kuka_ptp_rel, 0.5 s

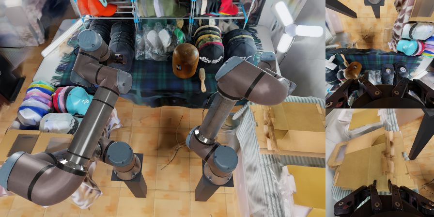R joints 50 -70 108 -124 -119 -32, 415 -597 102, -35 -34 -87, 3 93 -38, 40. L joints 72 -126 111 -103 -82 -15, 381 303 438, 49 -1 -87, 1 100 -1, 88. Camera -346 7 1198, 53 5 -85, 5 -100 -2

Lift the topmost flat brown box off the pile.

R: PTP_REL {A1 -0.57, A2 -0.15, A3 -0.72, A4 0.53, A5 -0.03, A6 -0.65}
R: GRIP(40.4)
